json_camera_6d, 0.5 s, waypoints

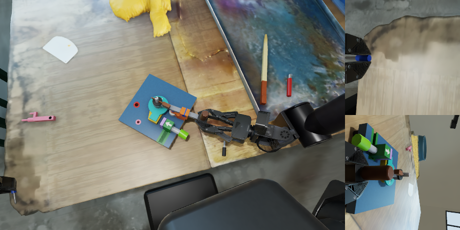R 95 13 647, -90 -24 36, 34 -90 27, 26. L -472 208 545, 4 43 90, 95 -30 10, 11. Camera 709, 0 -32 -95
{"right": {"position": [0.095, 0.013, 0.647], "rotation": [-0.255, -0.369, -0.894, 0.342, -0.899, 0.274], "gripper": 0.026}, "left": {"position": [-0.472, 0.208, 0.545], "rotation": [-0.317, -0.851, 0.419, 0.948, -0.304, 0.098], "gripper": 0.011}}

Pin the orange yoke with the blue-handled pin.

{"right": {"position": [0.097, 0.005, 0.650], "rotation": [-0.257, -0.358, -0.898, 0.311, -0.910, 0.274], "gripper": 0.000}, "left": {"position": [-0.472, 0.208, 0.544], "rotation": [-0.320, -0.847, 0.424, 0.946, -0.308, 0.098], "gripper": 0.000}}
